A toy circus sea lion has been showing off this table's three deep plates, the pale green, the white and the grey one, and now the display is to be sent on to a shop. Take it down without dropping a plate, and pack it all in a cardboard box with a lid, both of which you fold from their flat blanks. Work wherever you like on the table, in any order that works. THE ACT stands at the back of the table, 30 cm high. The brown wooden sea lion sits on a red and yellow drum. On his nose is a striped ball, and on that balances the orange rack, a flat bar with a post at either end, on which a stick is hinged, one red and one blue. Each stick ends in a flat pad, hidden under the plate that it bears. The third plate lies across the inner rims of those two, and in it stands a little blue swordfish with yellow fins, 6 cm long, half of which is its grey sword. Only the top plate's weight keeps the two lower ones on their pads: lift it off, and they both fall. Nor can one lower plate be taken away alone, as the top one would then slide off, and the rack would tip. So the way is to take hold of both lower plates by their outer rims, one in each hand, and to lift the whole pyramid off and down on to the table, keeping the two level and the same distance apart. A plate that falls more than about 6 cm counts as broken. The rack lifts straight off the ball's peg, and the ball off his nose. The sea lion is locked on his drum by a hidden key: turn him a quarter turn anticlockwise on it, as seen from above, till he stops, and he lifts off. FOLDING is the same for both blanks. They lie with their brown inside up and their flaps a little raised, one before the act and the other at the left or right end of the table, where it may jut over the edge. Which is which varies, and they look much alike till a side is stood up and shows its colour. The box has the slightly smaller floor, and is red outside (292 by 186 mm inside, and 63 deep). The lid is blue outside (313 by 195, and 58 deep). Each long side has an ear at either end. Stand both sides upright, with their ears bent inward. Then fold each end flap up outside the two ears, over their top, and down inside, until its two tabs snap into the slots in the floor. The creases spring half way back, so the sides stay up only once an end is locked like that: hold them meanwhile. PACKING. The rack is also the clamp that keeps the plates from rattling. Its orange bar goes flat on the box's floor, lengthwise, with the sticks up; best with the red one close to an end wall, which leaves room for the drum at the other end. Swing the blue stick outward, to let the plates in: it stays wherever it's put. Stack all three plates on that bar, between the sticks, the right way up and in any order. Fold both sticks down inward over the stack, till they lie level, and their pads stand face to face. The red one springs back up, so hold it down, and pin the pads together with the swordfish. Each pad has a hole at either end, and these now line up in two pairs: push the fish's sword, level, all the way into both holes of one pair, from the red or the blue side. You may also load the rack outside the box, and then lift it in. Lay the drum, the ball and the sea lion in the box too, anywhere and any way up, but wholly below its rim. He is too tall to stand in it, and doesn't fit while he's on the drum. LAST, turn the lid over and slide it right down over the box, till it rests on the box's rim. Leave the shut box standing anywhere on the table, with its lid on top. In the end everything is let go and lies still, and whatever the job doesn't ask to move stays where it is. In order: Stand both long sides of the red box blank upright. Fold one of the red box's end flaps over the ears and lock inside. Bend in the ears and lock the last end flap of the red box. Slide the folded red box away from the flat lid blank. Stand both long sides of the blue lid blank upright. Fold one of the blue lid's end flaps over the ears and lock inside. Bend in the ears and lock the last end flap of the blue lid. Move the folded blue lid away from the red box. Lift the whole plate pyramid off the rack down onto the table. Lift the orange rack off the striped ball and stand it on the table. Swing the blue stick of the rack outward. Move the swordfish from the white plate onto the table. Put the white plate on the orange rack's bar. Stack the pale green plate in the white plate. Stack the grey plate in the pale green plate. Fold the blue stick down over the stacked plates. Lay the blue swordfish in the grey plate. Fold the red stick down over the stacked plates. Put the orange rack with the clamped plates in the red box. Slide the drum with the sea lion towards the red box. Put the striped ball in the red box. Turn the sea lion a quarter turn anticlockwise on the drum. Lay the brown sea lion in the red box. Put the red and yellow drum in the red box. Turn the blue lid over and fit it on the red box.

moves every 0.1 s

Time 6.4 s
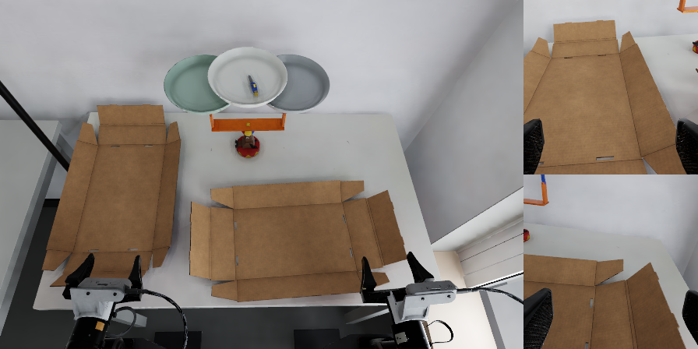C562 R570673297493520598599493508094 L424679296499530595600505499094

R500505501492501501460 L501496501494499495500
R501510502485501503460 L502492501488498491500
R501513502479502503463 L504488502483496487500
R502507502479502503482 L505479504484495486500
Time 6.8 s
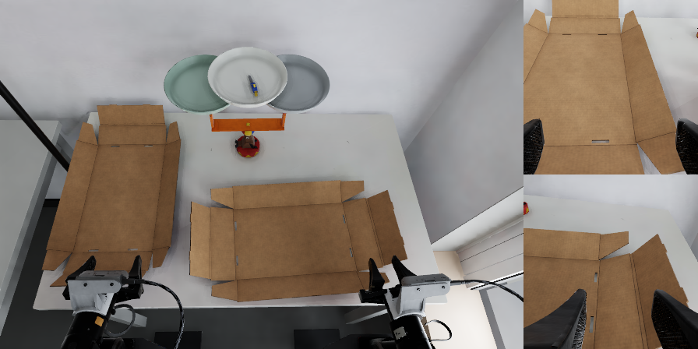C562 R569679296493534594600496509049 L424681295499542591600499502094

R502504501479503504493 L506479506484495486500
R503505500479504504500 L506480506484494485500
R503506499478504503500 L506482507483492485500
R503506498478504503500 L506483508483492485500
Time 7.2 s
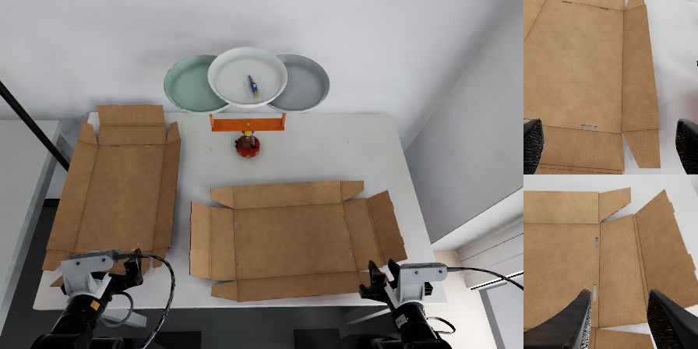C562 R570684295494557582600502506042 L426677296501559581599486510094

R503507497478504503500 L506486509483491486500
R502507496478505503500 L507487508484492487500
R501508494478503501500 L507489509484491487500
R500508493477502500500 L508490509484491486500
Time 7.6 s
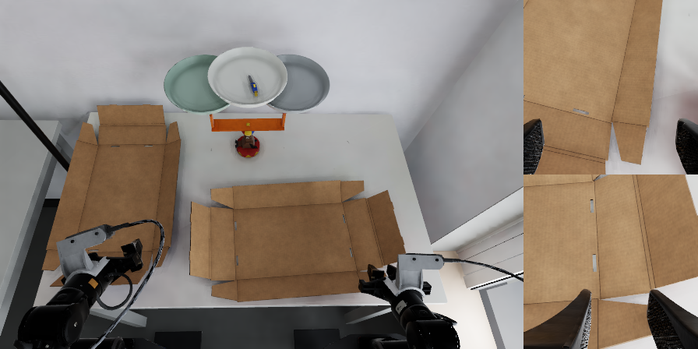C562 R570688293496576565600506499042 L427674298502573568594476524094

R496507492479496496500 L512491509484491486500
R492505492480490494500 L515492508484491485500
R490503493484486491500 L518493508484489484500
R489502493485483489500 L519494508483490484500
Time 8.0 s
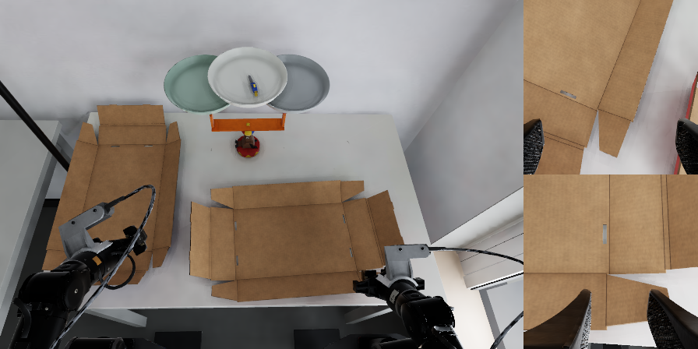C562 R567691291494589546600502509042 L430674301507585553585468541094

R490500493488482488500 L521495507484491484500
R493499494490484489500 L521495505485492486500
R496498495492487490500 L519496503488494488500
R498498496494490491500 L517495501490495490500
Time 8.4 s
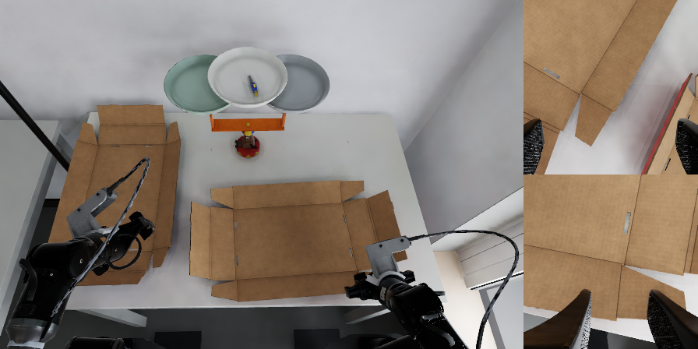C562 R563692289495593537597496524042 L434674304513590543577464553094

R499497496495491491500 L516495500491496491500
R500497496496492492500 L516495499491497492500
R501497497496492492500 L516495498492497492500
R502497497496492492500 L515495498492497492500
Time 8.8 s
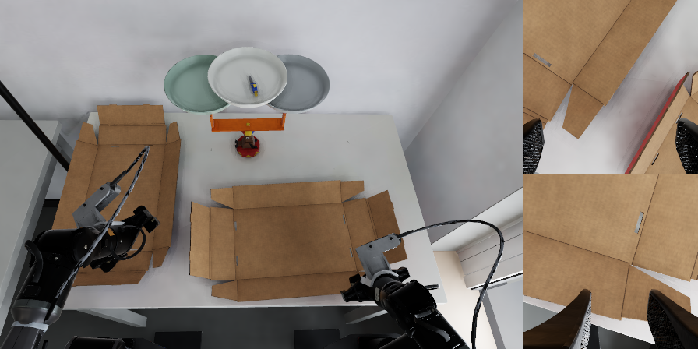C562 R561693289496594534593491535042 L437675306517592536572464560094

R503496497496494492500 L513494497493498493500
R504496497497496494500 L511494496495499495500
R506496498498498495500 L509493495497500496500
R506496498498500495500 L508493494497501497500
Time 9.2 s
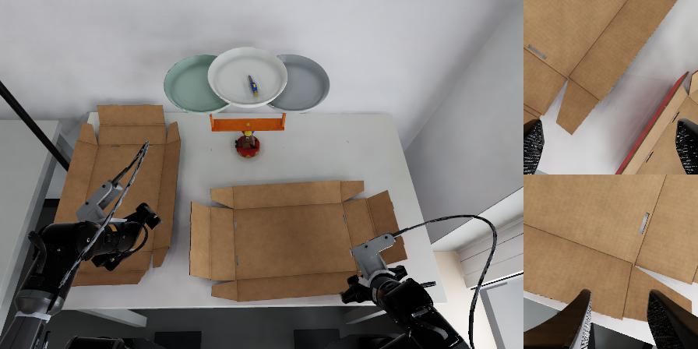C562 R561693289497594533592489539042 L439675306519592533569464562094

R506496498498500495500 L507493494497501497500
R507496498498500496500 L507493494497501497500
R507496498498500496500 L507493494498501497500
R506496498498500496500 L507493494498501497500
R506496498498500496500 L507493494498501497500
R506496498498500496500 L507493494498501497500
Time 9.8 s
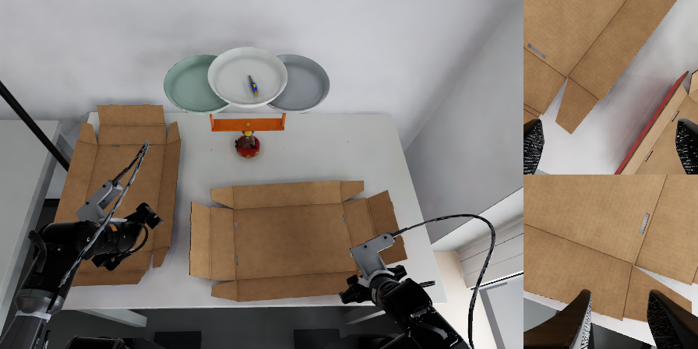C562 R561693289497594533591489539042 L439675306519593533569464563094

R507496498498500496500 L506493494498501497500
R507496498498500496500 L505493495
R507496498498500496500 L503495497
R506496498497500496500 L502496498
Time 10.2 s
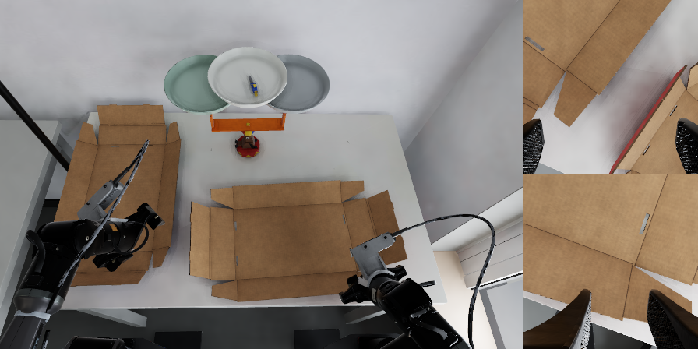C562 R561693289497594533591489539042 L440674306521593531568463563094

R506496498498500496500 L502496498
R506496498498500496500 L502496498
R506496498498500496500 L502496498
R507496498498500496500 L502496498
R507496498498500496500 L502496498
R507496498498500496500 L502497498
R506496498498500496500 L501498498
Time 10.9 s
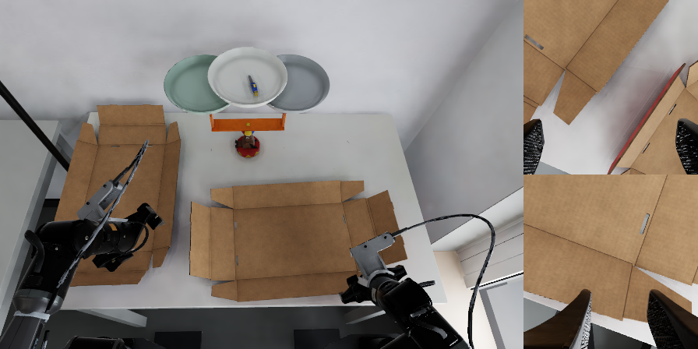C562 R560693289497594533591489539042 L440674305521593531568463563094

R506496498498500496500 L501498499
R507496498498500496500
R507496498498500496500
R507496498498500496500
R500494500497493492500 L507504507494497496500
R494492502496487489500 L512508514489494492500
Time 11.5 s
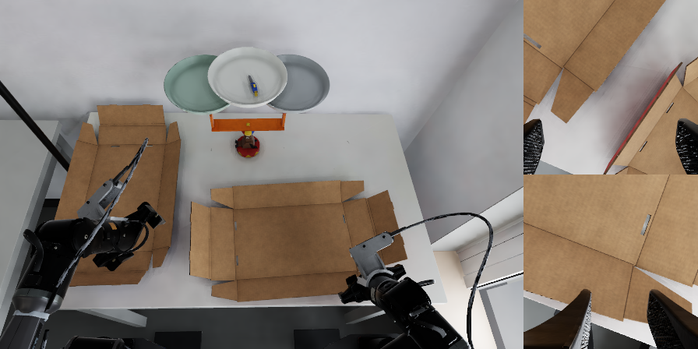C562 R560693289498594533591488540042 L441673306522593531568463563094

R495492502496488489500 L511508513490494492500
R497493501497489488500 L513509510489494492500
R499494499497488487500 L514507507488494492500
R499493498498488487500 L515506507488493492500
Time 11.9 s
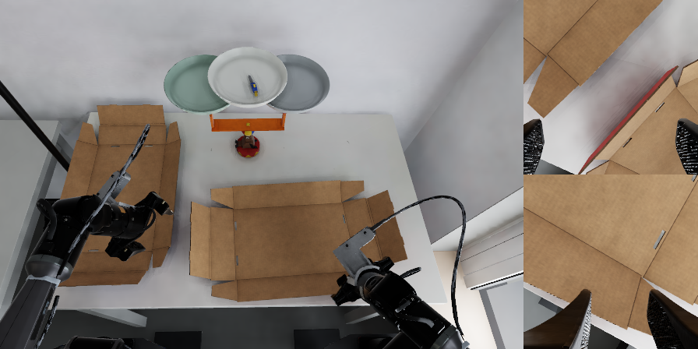C562 R556692290500595531583482554042 L445675310528593522560465572094

R503493499498492490500 L511505503491495494500
R505494499499494491500 L510505501492496495500
R505494499499494491500 L510504499492497495500
R504494498499493490500 L511504499492497495500
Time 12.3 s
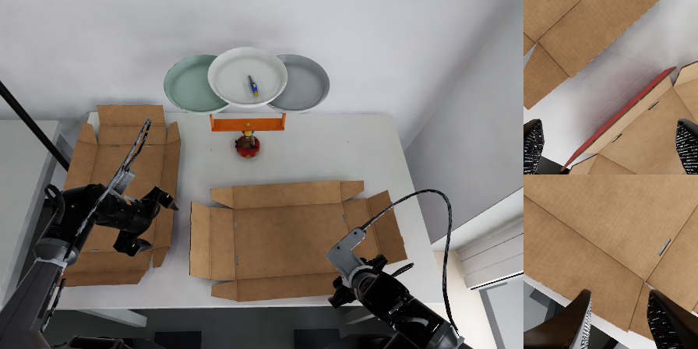C562 R553691289502595531576478561042 L448677313533593516554468578094

R504494499499493489500 L511504498492497495500
R505494499499494489500 L511504498491497495500
R506494499500494490500 L511503498491497495500
R508494500500497492500 L508502497493498496500
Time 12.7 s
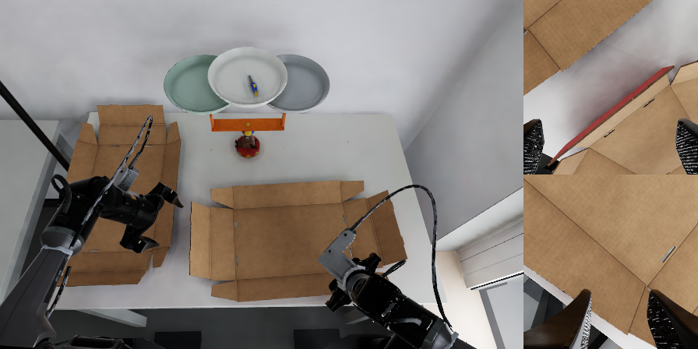C562 R552691289504595531570475567042 L450678314536593512550471582094

R509494500500499493500 L506501495496499497500
R510494500500500493500 L504500494497500498500
R510494500500500493500 L504500494497500498500
R511494501500501493500 L503501494497500498500
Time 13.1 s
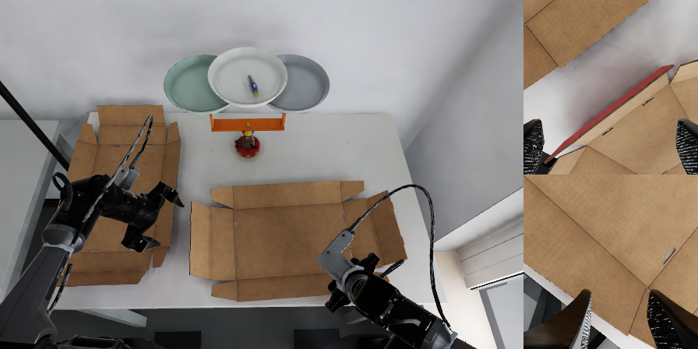C562 R551691289504595531569475568042 L451678314537592511549471582094

R511494501499501493500 L503501494497500498500
R511493500499501494500 L503501494497501499500
R511493500500501494500 L502501494
R511494500500501494500 L502501494
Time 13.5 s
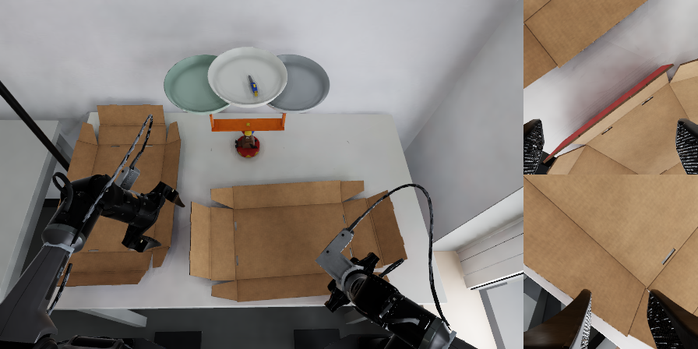C562 R551691289505595531568474568042 L451678314537592511549471582094

R511494500499501494500 L502501494
R512494500499501494500 L502501494
R511494500500500494500 L502500494
R511494500500501494500 L502500495
R511494499500501494500 L502500497
